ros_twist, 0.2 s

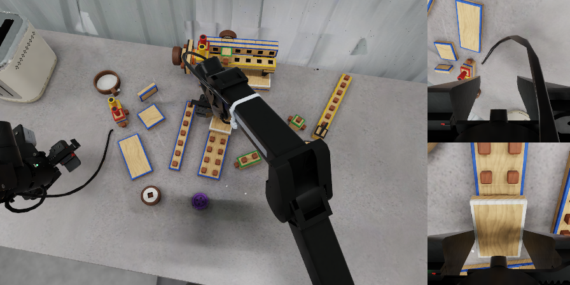R 499 -1 51, 25 -4 -97, 17 99 0, 63. L 281 333 179, 41 -1 -91, -60 75 -28, 50. Camera 134 1 757, 37 3 -93, 8 -100 0

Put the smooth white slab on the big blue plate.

right_twist: {linear: {x: -0.003, y: 0.003, z: -0.011}, angular: {x: 0.00, y: 0.00, z: 0.00}}
right_gripper: {position: 0.022}
left_twist: {linear: {x: 0.000, y: 0.000, z: 0.000}, angular: {x: 0.00, y: 0.00, z: 0.00}}
left_gripper: {position: 0.051}
